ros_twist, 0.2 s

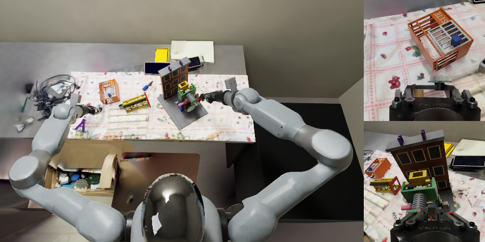R 610 -138 221, 51 51 -69, 50 -83 -24, 16. L 650 470 39, 54 -17 -82, -30 -95 0, 57. Camera -1 -19 1221, 43 -1 -90, -2 -100 0

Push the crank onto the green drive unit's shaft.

right_twist: {linear: {x: 0.000, y: 0.000, z: 0.000}, angular: {x: 0.00, y: 0.00, z: 0.00}}
right_gripper: {position: 0.000}
left_twist: {linear: {x: -0.030, y: -0.136, z: 0.164}, angular: {x: -0.06, y: -0.35, z: 0.08}}
left_gripper: {position: 0.016}
